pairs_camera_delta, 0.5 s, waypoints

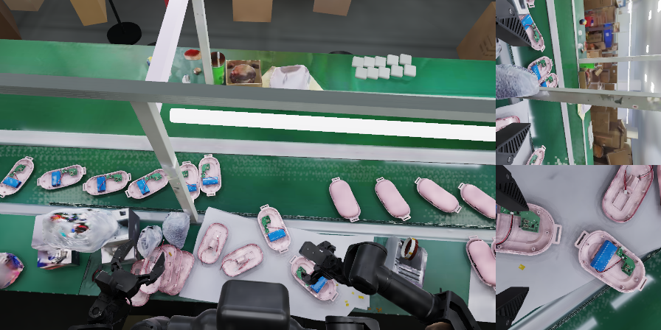R 235 363 1154, -22 21 95, 57 -77 30, 108. L -323 263 1018, 34 -66 67, 94 31 -17, 108. Camera 1247, 1 -47 -88

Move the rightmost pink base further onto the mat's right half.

R: position x=+11 y=+26 z=-7 rotation rx=-3.8 ry=+3.0 rz=-1.6
